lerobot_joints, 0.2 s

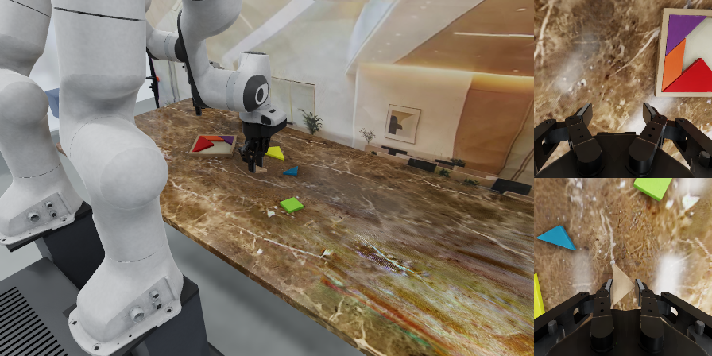R joints -12 11 21 -144 -8 154 58, 457 -136 66, 0 1 -100, -100 -7 0, 30. L joints 1 30 6 -108 -4 137 18, 631 300 88, -1 1 -100, -81 -59 0, 70. Camera -206 -698 578, 66 52 -54, 62 -79 0
{"right_j1.pos": -11.6, "right_j2.pos": 11.1, "right_j3.pos": 20.9, "right_j4.pos": -144.2, "right_j5.pos": -8.5, "right_j6.pos": 154.4, "right_j7.pos": 57.7, "right_grip.pos": 36, "left_j1.pos": 1.3, "left_j2.pos": 29.7, "left_j3.pos": 6.1, "left_j4.pos": -107.7, "left_j5.pos": -3.8, "left_j6.pos": 136.9, "left_j7.pos": 18.3, "left_grip.pos": 82}

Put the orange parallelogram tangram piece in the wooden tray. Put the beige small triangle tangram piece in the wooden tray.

{"right_j1.pos": -8.7, "right_j2.pos": 13.0, "right_j3.pos": 21.3, "right_j4.pos": -140.9, "right_j5.pos": -9.9, "right_j6.pos": 152.6, "right_j7.pos": 61.0, "right_grip.pos": 0, "left_j1.pos": 2.6, "left_j2.pos": 30.7, "left_j3.pos": 6.0, "left_j4.pos": -105.4, "left_j5.pos": -4.2, "left_j6.pos": 135.6, "left_j7.pos": 19.8, "left_grip.pos": 82}
